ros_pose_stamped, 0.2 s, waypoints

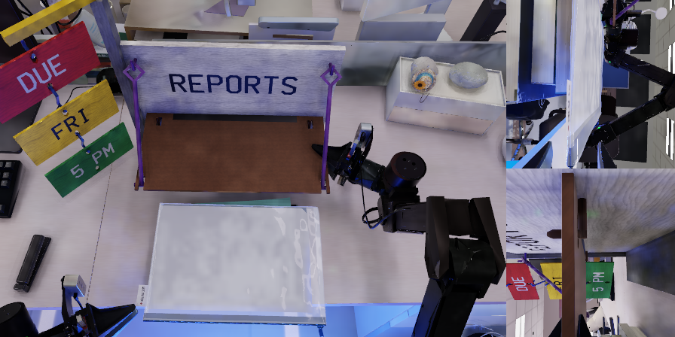R 475 -211 133, 59 81 -1, 0 -1 -100, 6. L 180 174 110, 36 -93 -11, 2 -11 99, 30. Camera 6 -6 899, 49 -7 -87, -10 -99 3
right_pose: {position: {x: 0.4745, y: -0.2108, z: 0.1330}, orientation: {x: -0.676, y: 0.216, z: -0.219, w: 0.670}}
right_gripper: {position: 0.0061}
left_pose: {position: {x: 0.1804, y: 0.1735, z: 0.1098}, orientation: {x: 0.735, y: 0.131, z: 0.128, w: 0.653}}
left_gripper: {position: 0.0298}

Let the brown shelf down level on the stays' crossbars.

right_pose: {position: {x: 0.4754, y: -0.2112, z: 0.1295}, orientation: {x: -0.675, y: 0.217, z: -0.222, w: 0.669}}
right_gripper: {position: 0.0276}
left_pose: {position: {x: 0.1782, y: 0.1729, z: 0.1105}, orientation: {x: 0.733, y: 0.131, z: 0.123, w: 0.656}}
left_gripper: {position: 0.0304}
